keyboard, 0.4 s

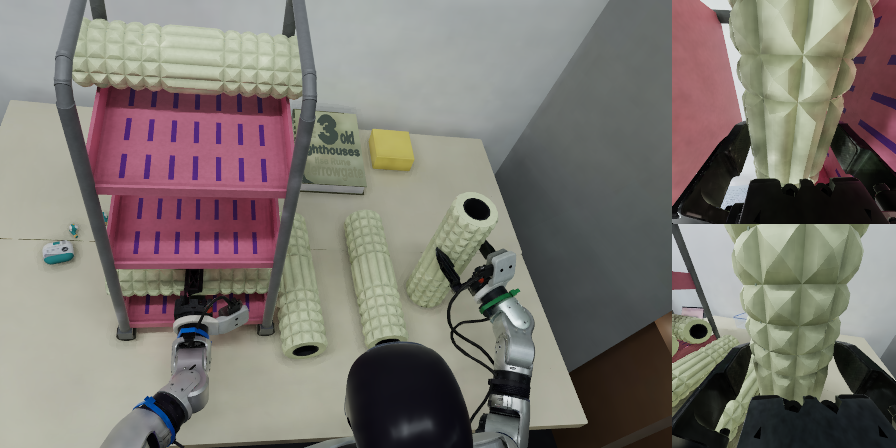R 384 798 579, -46 0 89, 89 0 46, 81. L -86 866 508, -10 3 99, 2 100 -3, 74. Camera 989, 15 79 59, 98 -19 0

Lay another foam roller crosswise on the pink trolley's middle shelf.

R> a5 w9 x4 L> x36
